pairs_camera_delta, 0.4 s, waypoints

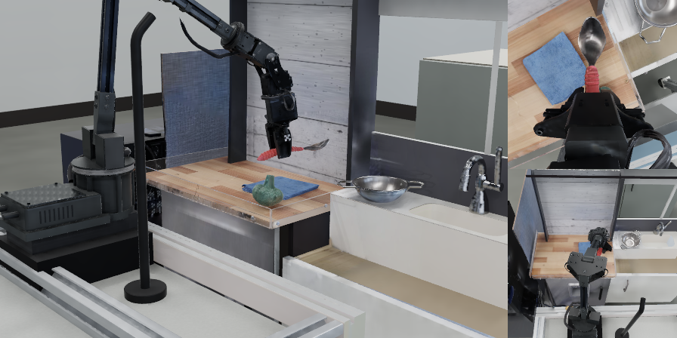R 45 -36 1256, 14 95 29, 30 24 -92, 22. Camera 387, 0 -97 -26

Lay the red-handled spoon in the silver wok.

position x=+59 y=+8 z=-40 rotation rx=+0.1 ry=+13.9 rz=+0.4 grip=-22
